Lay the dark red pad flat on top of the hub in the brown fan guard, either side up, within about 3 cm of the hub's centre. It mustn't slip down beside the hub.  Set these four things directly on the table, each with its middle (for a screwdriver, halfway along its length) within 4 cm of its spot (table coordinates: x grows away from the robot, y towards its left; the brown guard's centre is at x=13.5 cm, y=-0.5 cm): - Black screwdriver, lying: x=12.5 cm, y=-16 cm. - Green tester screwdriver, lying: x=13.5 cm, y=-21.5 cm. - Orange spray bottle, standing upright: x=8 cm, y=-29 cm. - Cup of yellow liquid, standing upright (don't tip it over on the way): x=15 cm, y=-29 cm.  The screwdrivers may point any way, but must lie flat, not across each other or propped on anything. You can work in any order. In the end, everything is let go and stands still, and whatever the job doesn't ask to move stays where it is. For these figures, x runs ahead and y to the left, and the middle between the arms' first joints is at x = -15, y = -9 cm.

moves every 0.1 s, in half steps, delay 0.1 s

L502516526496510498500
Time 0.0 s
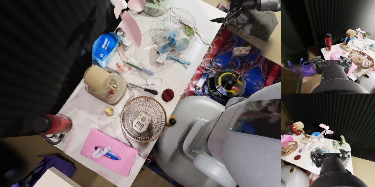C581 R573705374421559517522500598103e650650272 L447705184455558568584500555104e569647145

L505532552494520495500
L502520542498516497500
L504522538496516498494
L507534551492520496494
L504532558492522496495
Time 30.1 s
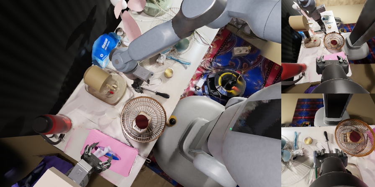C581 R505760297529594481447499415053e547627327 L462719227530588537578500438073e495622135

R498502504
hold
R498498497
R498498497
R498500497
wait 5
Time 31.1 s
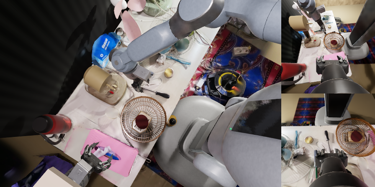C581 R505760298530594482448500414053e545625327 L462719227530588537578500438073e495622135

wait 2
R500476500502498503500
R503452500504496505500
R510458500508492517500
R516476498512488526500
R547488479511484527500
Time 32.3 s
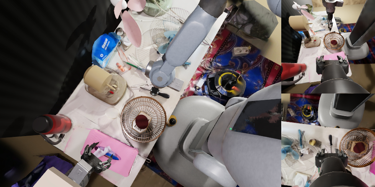C581 R519754296498600502461501408053e561618346 L462719227530588537578500438073e495622135

R566516461505490516500
R570520466504492515500
R541540481502496509500
R517560492502498503500
R496562505e509542473
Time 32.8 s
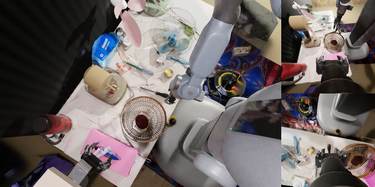C581 R531761288485599505467500406053e568625346 L462719227530588537578500438073e495622135

R499542506e512530483
R498516504500502500492
R494502502500500503492
R496498501500500503484
R500500503500500500484
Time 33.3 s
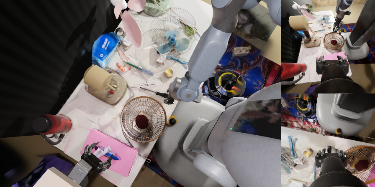C581 R531768288484598506468500405045e570630343 L462719227530588537578500438073e495622135

R501500502500500500484
R501500502500500500484
R498498501500502500484
R498498501500502500484
R500500503500500500486
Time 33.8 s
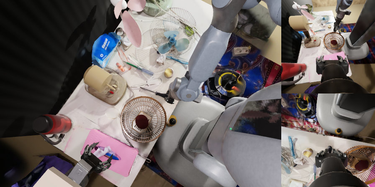C581 R531768288484599506468500405023e570630343 L462719227530588537578500438073e495622135

R500500503500500500492
R500500503500500500492
R500484503500500500492
R500468503
R498450501
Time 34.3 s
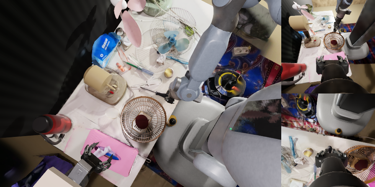C581 R531766288484599506468500405023e570629343 L462719227530588537578500438073e495622135

R499442498
R498462497
R498486497
hold
hold
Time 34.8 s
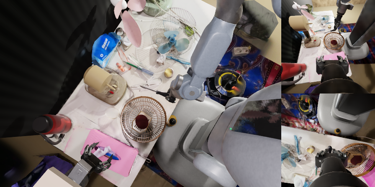C581 R531758288484599506468500405023e570625347 L462719227530588537578500438073e495622135

hold
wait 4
R511500491500514500490
R524500482500528500490
R533506471499530498490
R533512471500530500490
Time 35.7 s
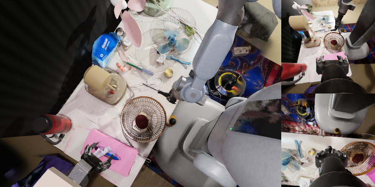C581 R534758287485598508455501410023e572627346 L462719227530588537578500438073e495622135

R518522484500520500490
R509530488499508498490
R497528502
R499522498500502500490
R499518498e511514491
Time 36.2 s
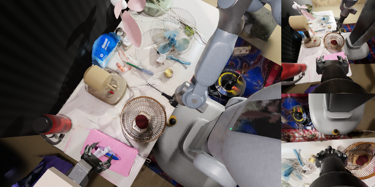C581 R537763284486599510445501417023e575633342 L462719227530588537578500438073e495622135

R499516498498502501490e511514491
R501514502
R501514504500504500490
R500514500
R499512496
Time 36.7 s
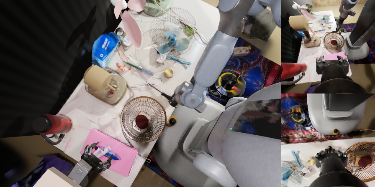C581 R537767285486599510443500418023e576635341 L462719227530588537578500438073e495622135

R499506496
hold
hold
hold
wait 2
R500500500500500500520
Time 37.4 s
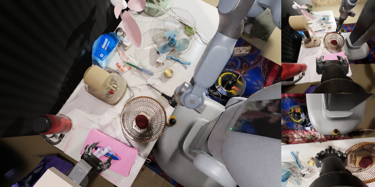C581 R537768284486599510443500418023e576636340 L462719227530588537578500438073e495622135

R500500500500500500520
R500500500500500500515
hold
hold
hold
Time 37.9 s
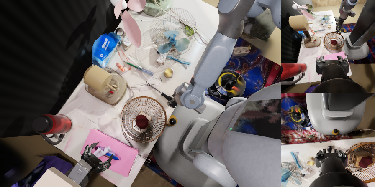C581 R537768284486599510443500418041e576635341 L462719227530588537578500438073e495622135

hold
R502484499
R505468496
R506448495
R509436493
R505458494
R504486495
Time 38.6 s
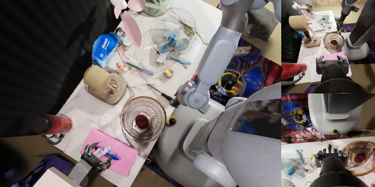C581 R538757283486599510442500418041e577632344 L462719227530588537578500438073e495622135

R504498502
R502500503
hold
hold
R484498522500498497500
R466498541499496496500
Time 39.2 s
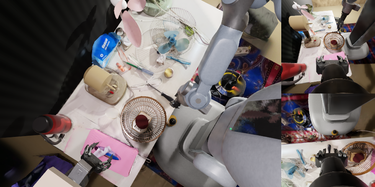C581 R539757283487599509443500418041e577631345 L462719227530588537578500438073e495622135

R447496559499494498500
R448496561498494497500
R455496556499496496500
R453496557499496496505
R453496557496494495505e500484510
